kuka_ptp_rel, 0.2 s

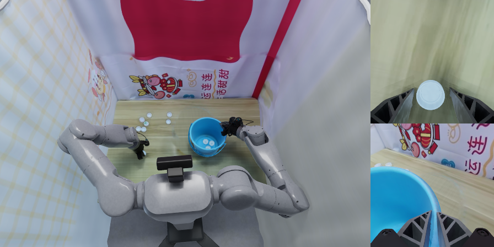R joints -112 -33 97 -109 50 27 24, 429 -257 175, 67 51 -54, 53 -84 -12, 4. L joints -14 -52 67 -98 -68 19 -16, 351 221 17, 3 -14 -99, -98 -22 0, 42. Camera -157 -27 1248, 49 -2 -87, -8 -100 -2

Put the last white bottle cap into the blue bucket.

R: GRIP(0.0)
L: PTP_REL {A1 0.08, A2 -0.03, A3 -0.02, A4 0.10, A5 0.00, A6 -0.03, A7 -0.04}
L: GRIP(21.3)
